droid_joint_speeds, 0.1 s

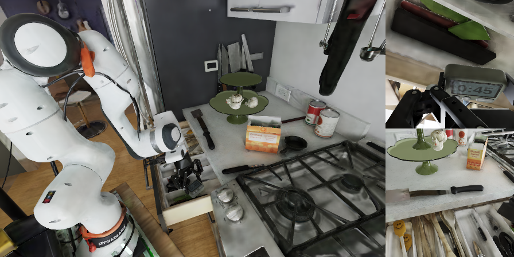R joints -45 -9 47 -166 -41 154 129, 325 -49 -63, 0 -39 -92, 100 2 0, 72. Camera 28 -482 592, 50 66 -56, 75 -65 -10

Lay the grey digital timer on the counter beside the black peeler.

[0.36, -0.37, -0.20, -0.04, 0.83, -0.14, -0.69, 0.64]
